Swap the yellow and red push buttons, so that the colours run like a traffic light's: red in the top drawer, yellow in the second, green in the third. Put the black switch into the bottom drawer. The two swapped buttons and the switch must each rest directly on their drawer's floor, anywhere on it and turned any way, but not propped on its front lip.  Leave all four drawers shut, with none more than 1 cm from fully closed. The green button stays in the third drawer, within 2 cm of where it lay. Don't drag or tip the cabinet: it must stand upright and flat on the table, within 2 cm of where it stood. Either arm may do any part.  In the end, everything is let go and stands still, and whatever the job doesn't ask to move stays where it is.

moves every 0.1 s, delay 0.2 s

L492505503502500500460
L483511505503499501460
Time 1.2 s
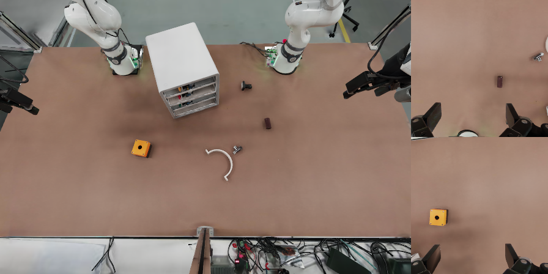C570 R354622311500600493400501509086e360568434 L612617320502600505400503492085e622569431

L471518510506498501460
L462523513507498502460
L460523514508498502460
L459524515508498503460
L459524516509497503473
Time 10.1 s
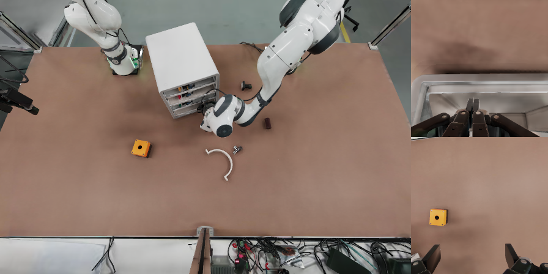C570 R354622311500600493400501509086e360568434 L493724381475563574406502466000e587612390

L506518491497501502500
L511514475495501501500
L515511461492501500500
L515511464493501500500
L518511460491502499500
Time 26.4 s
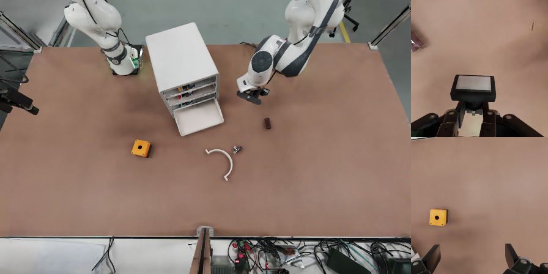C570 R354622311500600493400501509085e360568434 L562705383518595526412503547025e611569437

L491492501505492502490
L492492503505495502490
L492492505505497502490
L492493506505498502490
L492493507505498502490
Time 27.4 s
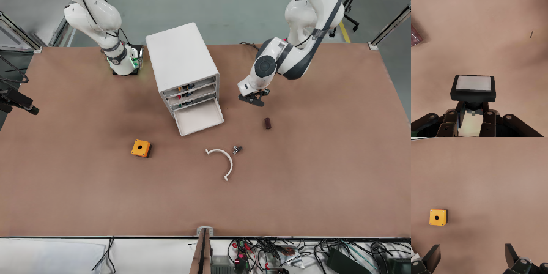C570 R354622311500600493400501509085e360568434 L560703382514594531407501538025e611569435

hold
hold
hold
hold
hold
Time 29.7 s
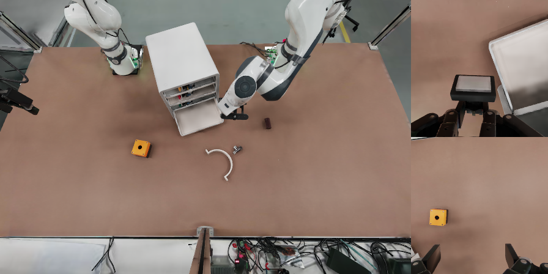C570 R354622311500600493400501509085e360568434 L526703364498594535400497502025e602581413

L456505493499499496490
L466505493498500496490
L465511492498500496490
L464516491497500496490
L460519491497500495490
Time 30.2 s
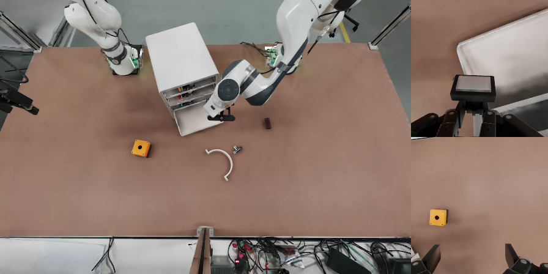C570 R354622311500600493400501509085e360568434 L512703364497593537400496501025e596586408

L469517492497500495490
L474526493497500495490
L480536492497500496490
L485539492496500496490
L488541491496500496490
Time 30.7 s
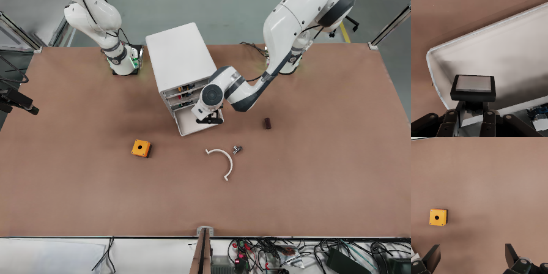C570 R354622311500600493400501509085e360568434 L499708363497593538400496501025e588596402

L489540491495500496490
L492534491494500496490
L494529492494500496490
L497524492494499497490
L498521492494499497490
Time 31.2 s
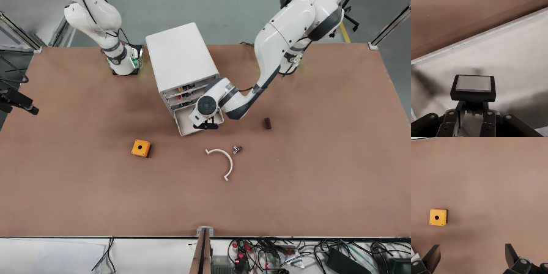C570 R354622311500600493400501509085e360568434 L495721363498592540400497501025e584604397

L499515492493500497490
L500510493494500496490
L499507494494500496524
L499506494494500496524
L500506494494500496524
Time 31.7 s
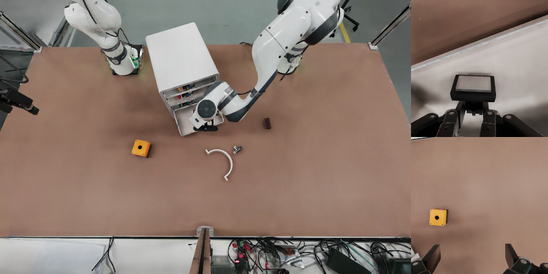C570 R354622311500600493400501509085e360568434 L495726362497592540400497500025e583607396

L500507494494501496515
L499498494495501497500
L499489495496500499500
L499472494
L503458492
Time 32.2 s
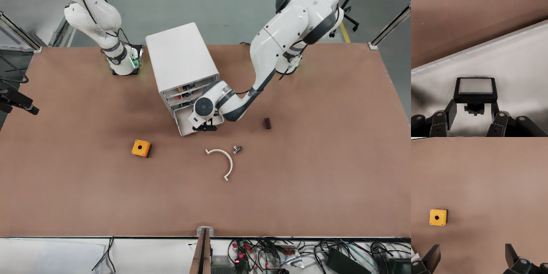C570 R354622311500600493400501509085e360568434 L494726361500593536400500501048e582607397

L506446493
L508439496
L509445499
L509456501
L508472504
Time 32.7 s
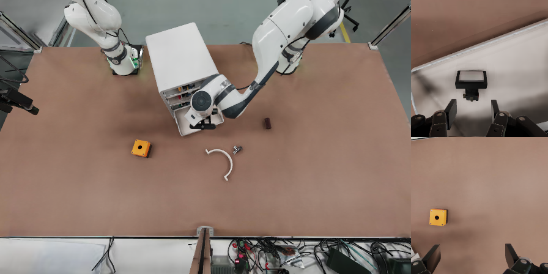C570 R354622311500600493400501509085e360568434 L492713357499594533400499501048e582603399

L507485506503500499500
L507492507503500499500
L506495507503500500500
L506495506503499500500
L505495506503499500500
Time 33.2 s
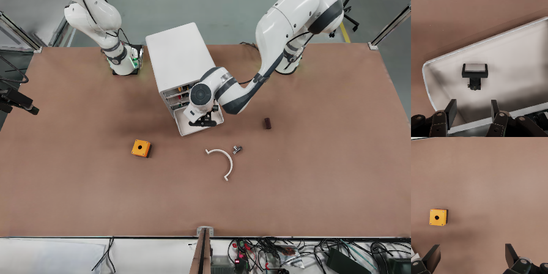C570 R354622311500600493400501509085e360568434 L493705356500595532400500501048e583600401

L505495506
L503495505
L502495505
L501496504
L501497504
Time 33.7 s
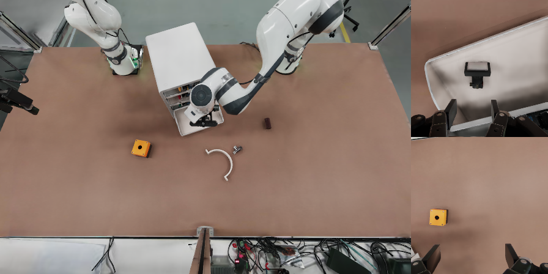C570 R354622311500600493400501509085e360568434 L494705357501594534400501501048e584600401

L502499503
L502500503
L502501502
hold
hold
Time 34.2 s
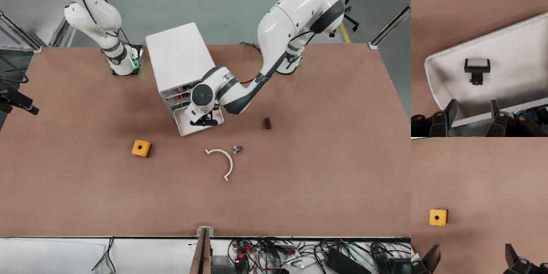C570 R354622311500600493400501509085e360568434 L494704358500594535400500500048e584599401

L499501498
L499501498
L498501498
L498501498
L498501498
L499501499
L499501499
hold
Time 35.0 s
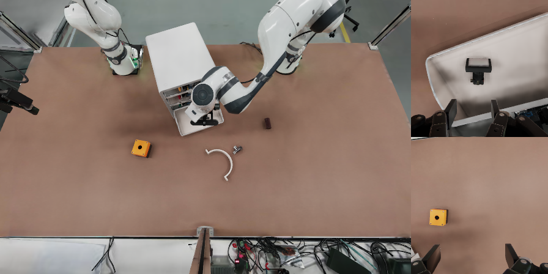C570 R354622311500600493400501509085e360568434 L495704358500594535400500500048e585599401

hold
L504503493502498500460
L508505487503496501460
L515510476506491501460
L521514467508487501470
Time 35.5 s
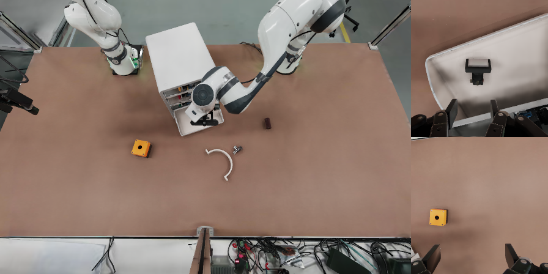C570 R354622311500600493400501509085e360568434 L495704357500594535400500499039e585599401

L519515469508489501484
L518517467509488501495
L515517465510487501500
L512516466510488501500
L512521466510488501500
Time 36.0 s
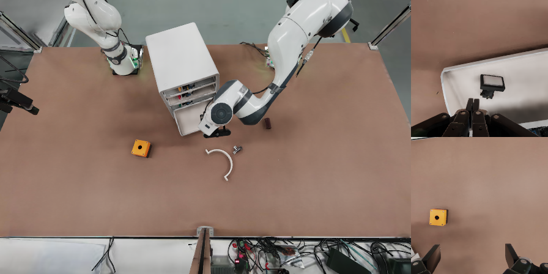C570 R354622311500600493400501509085e360568434 L504707347492591541401498484000e590601396

L511526467510488501500
L507533474509490500500
L504538480507492500500
L498542488505495499500
L494543494504497499500
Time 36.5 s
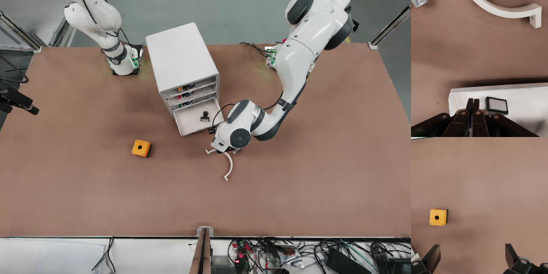C570 R354622311500600493400501509085e360568434 L511715336483587547405498469000e593609389

L492538495
L491532495
L489522503
L486513512
L482507525501501500500
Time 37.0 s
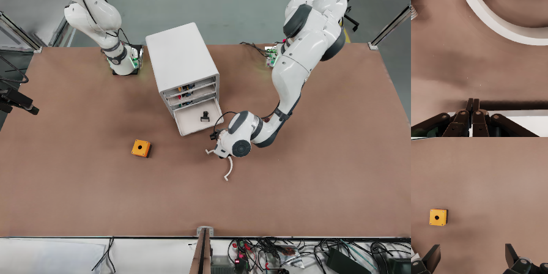C570 R354622311500600493400501509085e360568434 L512727336482584550406500466000e592617385

L480504538
L486502533
L489500537501500499500
L490497540
L493496533
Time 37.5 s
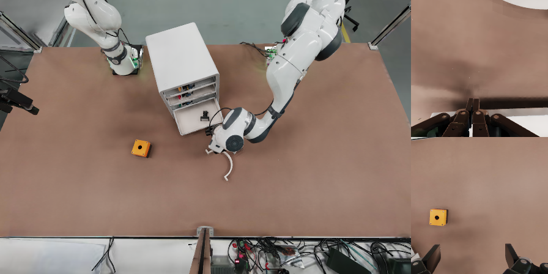C570 R354622311500600493400501509085e360568434 L505731344481584551406498467000e590617386

L491496540502500498500
L489496544
L491497536
L490497539502500499500
L489497542
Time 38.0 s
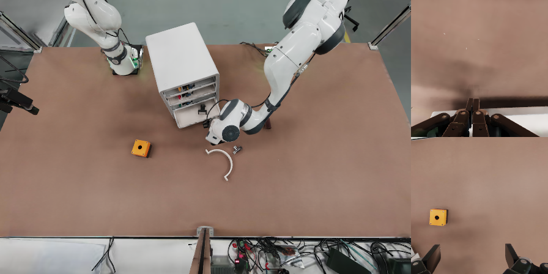C570 R354622311500600493400501509085e360568434 L502730355480583552406498467000e590611389

L489496540
L490496537502499498500
L492495531
L493495527
L493495524501500499500
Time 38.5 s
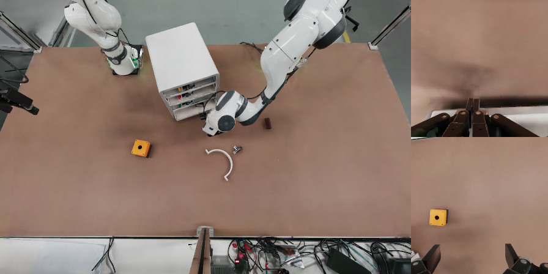C570 R354622311500600493400501509085e360568434 L498730366480582554406498467000e589608392

L493495524
L493495523
L493495523
L495495518
L495495516
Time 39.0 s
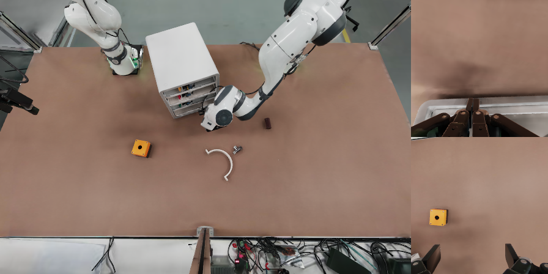C570 R354622311500600493400501509085e360568434 L496730374479581555406499466000e588605394

L498491508503500499500
L501486501504500499500
L506475485505501499500
L511466470505501500500
L512449461505501501500
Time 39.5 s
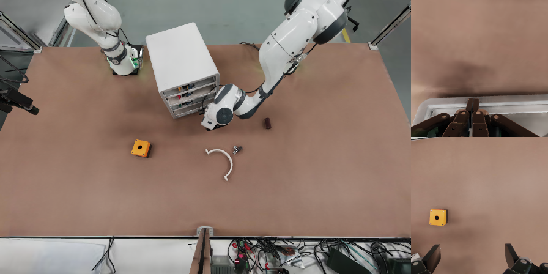C570 R354622311500600493400501509085e360568434 L496729374479581554406499466000e589604394

L513438459505501501500
L509428471505501501500
L503423484505502501500
L498424495505502501500
L496428501505501500500
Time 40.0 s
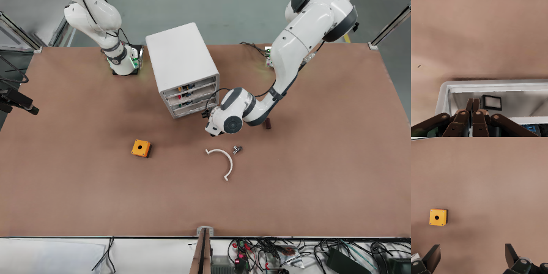C570 R354622311500600493400501509085e360568434 L500713362478578558406499465000e593602393

L496442503505501500500
L498455502504500500500
L499474500504500500500
L500486500503500499500
L499493500503500499500
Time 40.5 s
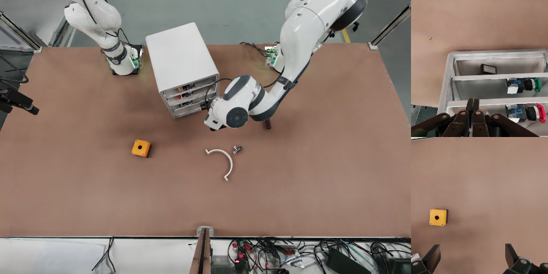C570 R354622311500600493400501509085e360568434 L500688361477576561406498466000e596595398

L499495500503500499500
L498495500503500499500
L498495500503500499500
L498496499
L497498498
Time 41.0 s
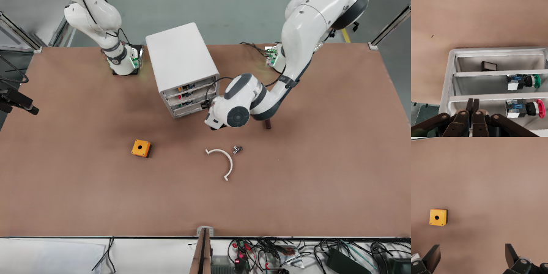C570 R354622311500600493400501509085e360568434 L500686362477575562406499466000e596595398

L497501498
L497503498
L498504499
L499503499
hold
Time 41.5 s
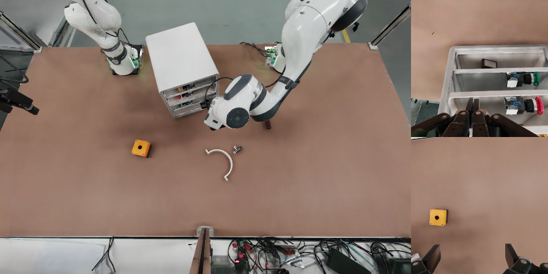C570 R354622311500600493400501509085e360568434 L500685361477574563406500466000e596595397

hold
L502498500
L502499500
L502499501
L502500501
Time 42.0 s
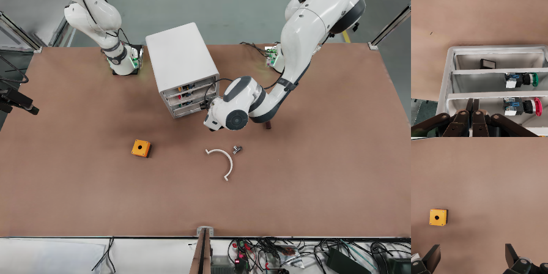C570 R354622311500600493400501509085e360568434 L499685361477574564406500466000e596597397

L502500501
L502500501
L502500501
L502500501
L502500501
L502500501
L503500501
L500501510501500500500
L498502519
L495504529502500500500
L492506534502500501500
L489508535
L487509535501498502500
L488512529500497502500
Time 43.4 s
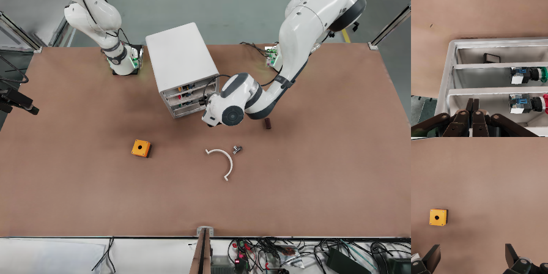C570 R354622311500600493400501509085e360568434 L498686368479572566405501469000e596595398

L489514523500497502500
L491516517500497502500
L492517514500497502500
L492518512500497502500
L491518511500498502500
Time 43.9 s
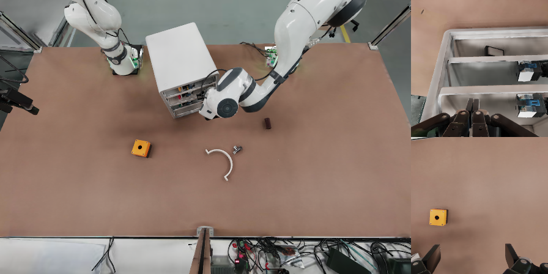C570 R354622311500600493400501509085e360568434 L496691378479572566405502469000e595593400

L494516500500498503500
L497514488500498503500
L502513472497498502500
L507514458495498502500
L506514461495499502500
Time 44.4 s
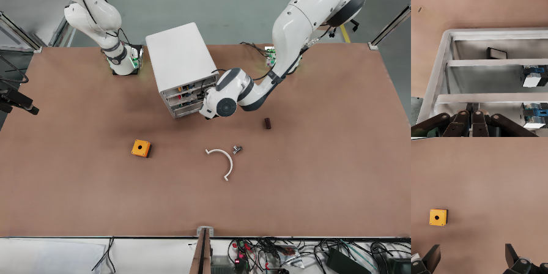C570 R354622311500600493400501509085e360568434 L496695380480572566405503468000e595593401

L509514456493500500500
L510514453491501499500
L508514460493502499500
L509515456492502499500
L510515453492502498500
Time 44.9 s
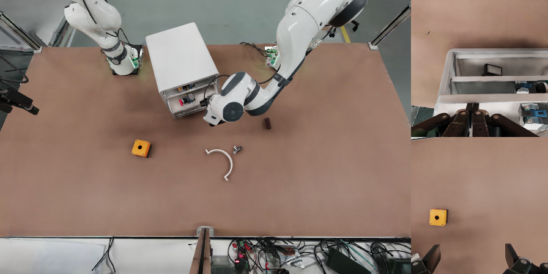C570 R354622311500600493400501509085e360568434 L500695368478577560406501465000e596593400

L508515460493502498500
L509515457493502498500
L511515454492502498500
L508515461493502498500
L510515457493502497500
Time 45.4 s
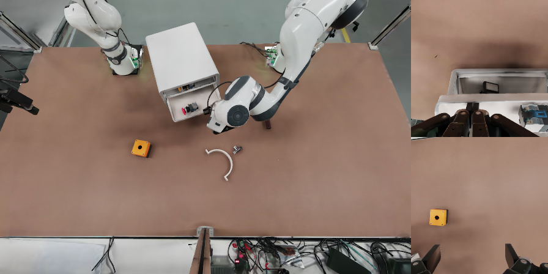C570 R354622311500600493400501509085e360568434 L504695355480583553406500465000e596595398

L511515454492502497500
L509515460493503497500
L510516457493503497500
L511516454492503497500
L508516461493503497500
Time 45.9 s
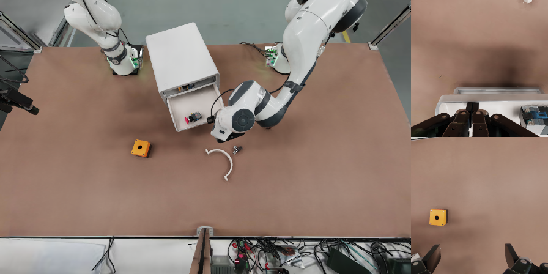C570 R354622311500600493400501509085e360568434 L509695342482588545407500464000e596597396

L510516457492503497500
L511516455492503496500
L510516457492503496500
L509516461493503497500
L505516473496503498500
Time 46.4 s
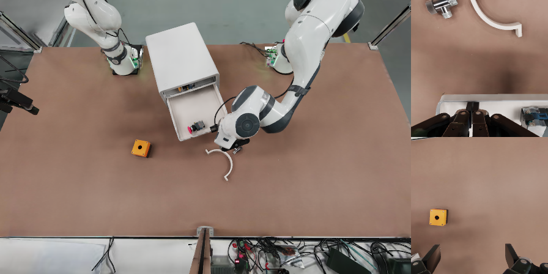C570 R354622311500600493400501509085e360568434 L513695329485592537407499464000e595600394

L502516482497503498500
L499506488497504498500
L499496491496504498500
L497477497496503498500
L495458503496503498500
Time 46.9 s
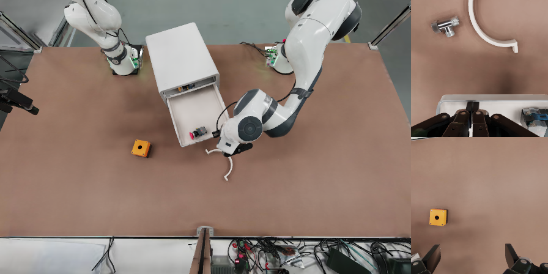C570 R354622311500600493400501509085e360568434 L515695323487594533407499464000e595601393

L492458518502502499500
L489463530507502501500
L485474540512501503500
L485488532511500504500
L483493534513499506500
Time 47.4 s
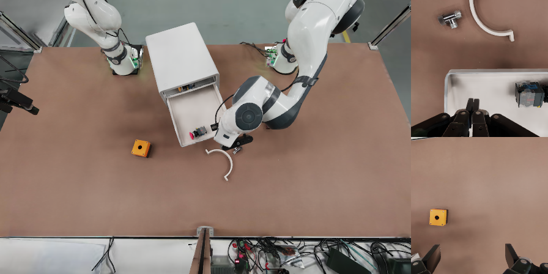C570 R354622311500600493400501509085e360568434 L513682328489593534406501467000e594598396

L482493538516499507500
L481490544518499508500
L485493534514499506500
L485492534514499506500
L484490538516499507500
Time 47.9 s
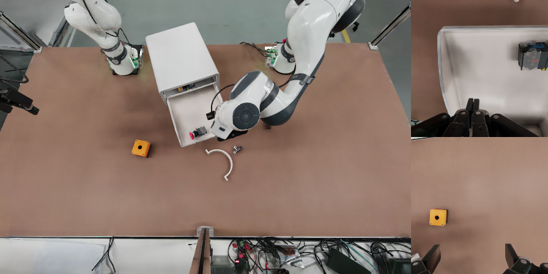C570 R354622311500600493400501509085e360568434 L508677341484586549406501467000e595597397

L483487543518499508500
L486491534514499506500
L488492531513499506500
L488491529512499505500
L488491529512498505500
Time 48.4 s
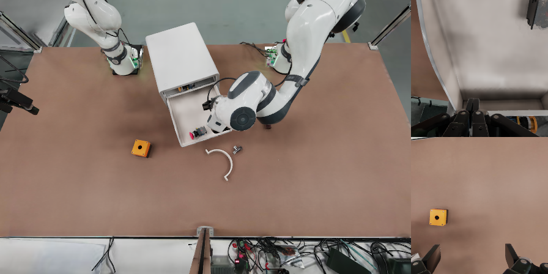C570 R354622311500600493400501509085e360568434 L503673354480576562405501468000e595597397

L489491526511498505500
L491492522510498505500
L494494516508498504500
L496494513507498503500
L496494512506498503500
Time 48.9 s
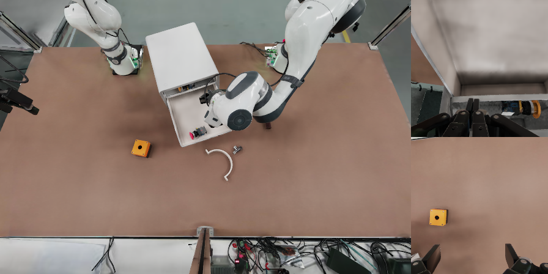C570 R354622311500600493400501509085e360568434 L500671362477568570405501468000e596596397

L495494512506498503500
L494494513506499504500
L494494513506499503500
L495494512505498503500
L496495509504498503500
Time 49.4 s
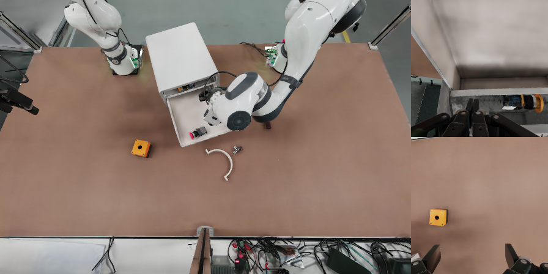C570 R354622311500600493400501509085e360568434 L499670366476564573405501468000e596596397

L497496506504498503500
L498497504503498503500
L498497503503498503500
L498497503502498502500
L497497503502498502500
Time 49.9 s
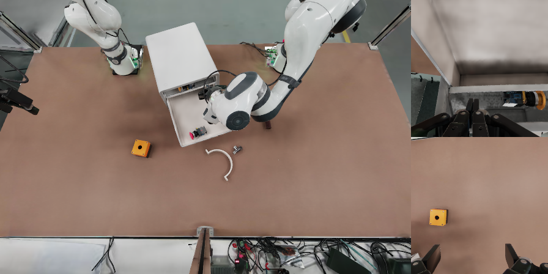C570 R354622311500600493400501509085e360568434 L498669368475562575405501468000e596596397

L498498503
L499499502
hold
hold
L498501498
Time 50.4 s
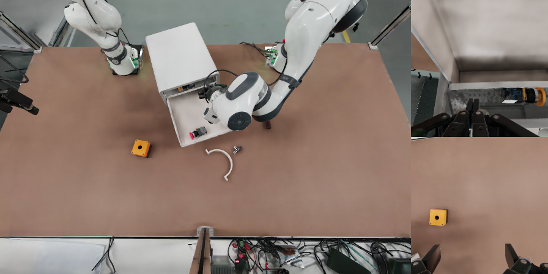C570 R354622311500600493400501509085e360568434 L498668369474560576406501467000e597596397

L498501498
L499501499
hold
hold
hold
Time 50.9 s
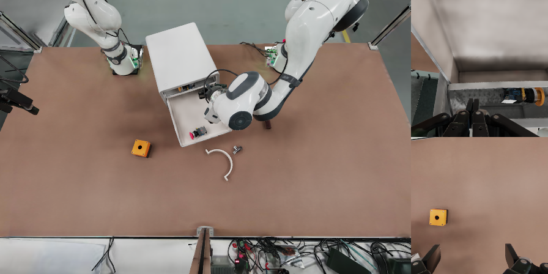C570 R354622311500600493400501509085e360568434 L498668368473560575406500466000e597595397

L497502506
L494504513
L492506521
L490507526
L491509527
L492510525
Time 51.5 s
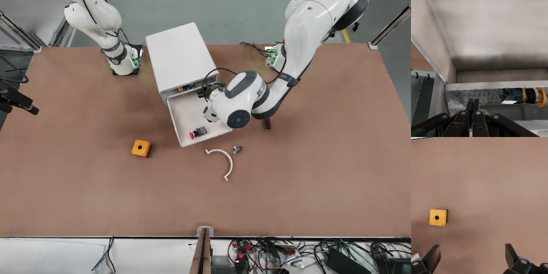C570 R354622311500600493400501509085e360568434 L496670371472560575406500466000e597594398

L494512520
L496513516
L496514513
L496515511
L495514511
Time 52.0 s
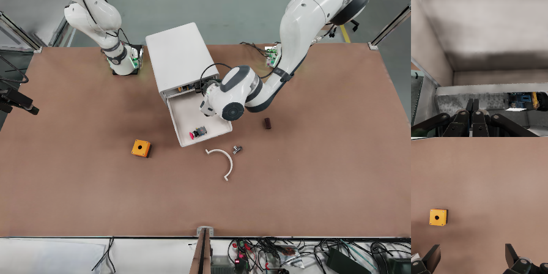C570 R354622311500600493400501509085e360568434 L493674379473560575406500466000e596592401

L495514511
L498511500
L502511489
L507512475
L512513463497501499500
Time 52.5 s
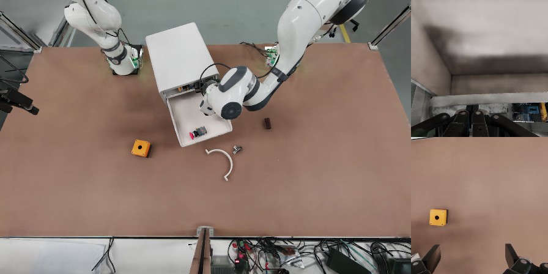C570 R354622311500600493400501509085e360568434 L493678382472559576406500466000e596592401

L515513452496502499500
L518513447495503499500
L517513449492508501500
L517513453489513504500
L516513456486516506500
